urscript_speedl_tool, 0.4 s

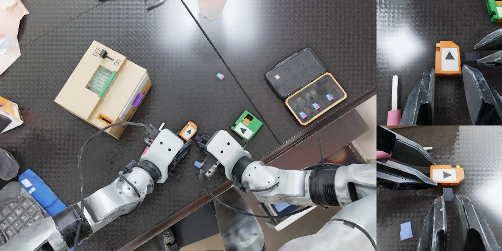R 24 700 109, -66 52 55, 64 1 77, 9. L -22 703 115, 53 54 65, 77 -1 -63, 25. Camera 720, -1 98 20, 100 1 0

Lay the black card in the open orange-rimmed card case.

speedl(in_tool([0.012, 0.110, -0.077, -0.11, -0.01, 0.07]), a=5) # right
rq_move(255) # right
speedl(in_tool([0.000, 0.000, 0.000, 0.00, 0.00, 0.00]), a=5) # left
rq_move(255) # left
